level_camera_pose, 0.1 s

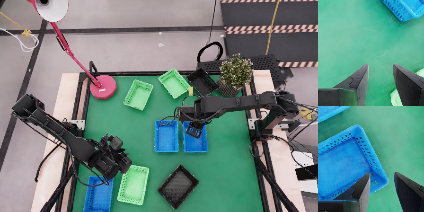R 152 887 314, -1 97 24, 43 -21 88, 26. L -180 901 165, 48 83 26, 71 -20 -67, 26. Camera 1005, -3 92 40, 100 3 0
R538722328499597524543479588026 L455725291548583526571480433026

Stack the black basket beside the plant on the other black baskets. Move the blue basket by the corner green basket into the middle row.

R538722331500597523546479586027 L453726290549584524568480429027
